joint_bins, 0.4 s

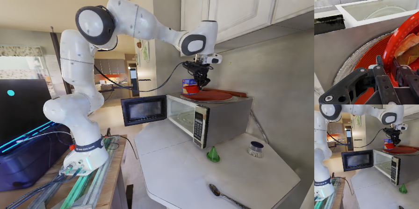R joints -18 13 22 -94 20 117 -11, 676 111 408, 17 41 -90, -19 91 38, 18. Camera 298 -511 493, 13 95 -28, 99 -15 -4

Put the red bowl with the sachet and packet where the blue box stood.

128 128 128 128 128 128 128 0
